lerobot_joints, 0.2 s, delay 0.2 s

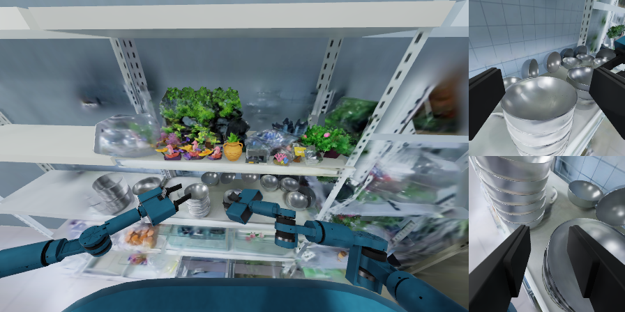R joints 141 -84 11 103 14 -59 -142, 485 32 150, 54 64 -54, 80 -59 11, 31. L joints -101 -38 157 -123 68 23 -102, 483 224 220, 71 -69 -14, -70 -72 1, 71. Torso joints 413. Base. Camera 58 1 715, 81 0 -58, 1 -100 0
{"right_j1.pos": 140.9, "right_j2.pos": -84.3, "right_j3.pos": 10.9, "right_j4.pos": 102.6, "right_j5.pos": 14.2, "right_j6.pos": -58.8, "right_j7.pos": -141.9, "right_grip.pos": 42, "left_j1.pos": -101.0, "left_j2.pos": -37.6, "left_j3.pos": 156.6, "left_j4.pos": -123.3, "left_j5.pos": 67.5, "left_j6.pos": 22.8, "left_j7.pos": -101.7, "left_grip.pos": 99, "t1.pos": 412.7, "forward.pos": 0.0, "left.pos": 0.0, "turn_left.pos": 0.0}

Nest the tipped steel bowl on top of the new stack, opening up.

{"right_j1.pos": 137.5, "right_j2.pos": -80.1, "right_j3.pos": 12.7, "right_j4.pos": 110.9, "right_j5.pos": 9.0, "right_j6.pos": -59.3, "right_j7.pos": -141.0, "right_grip.pos": 55, "left_j1.pos": -101.0, "left_j2.pos": -37.5, "left_j3.pos": 156.6, "left_j4.pos": -123.3, "left_j5.pos": 67.5, "left_j6.pos": 22.8, "left_j7.pos": -101.7, "left_grip.pos": 100, "t1.pos": 412.7, "forward.pos": 0.0, "left.pos": 0.0, "turn_left.pos": 0.0}
